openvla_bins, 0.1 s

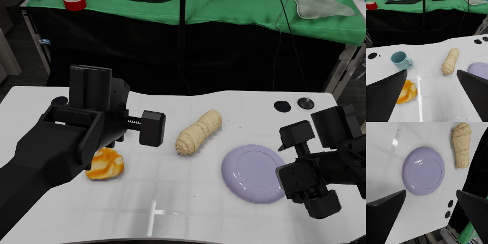R 239 104 610, -20 18 96, -30 -95 11, 85. L -116 -11 580, 16 -18 97, 98 16 -13, 84. Camera 668, 0 -68 -73

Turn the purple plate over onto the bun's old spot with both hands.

done
